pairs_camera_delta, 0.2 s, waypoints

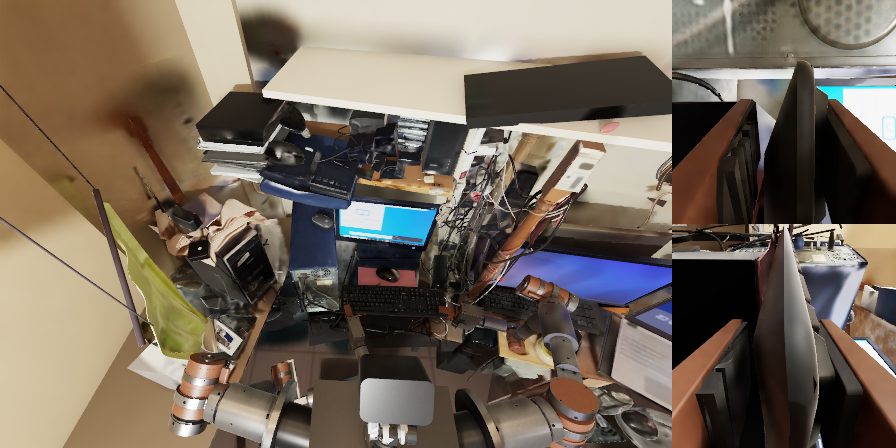R 442 365 1196, -96 -19 18, -2 -63 -77, 22. L 47 363 1207, -29 -73 62, -1 -64 -77, 23. Camera 1183, -2 -64 -77

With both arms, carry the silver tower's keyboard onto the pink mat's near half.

R: position x=+0 y=+2 z=+2 rotation rx=+0.1 ry=+0.0 rz=-0.2 grip=-6 | L: position x=+0 y=+1 z=+2 rotation rx=+0.1 ry=+0.0 rz=-0.2 grip=-6
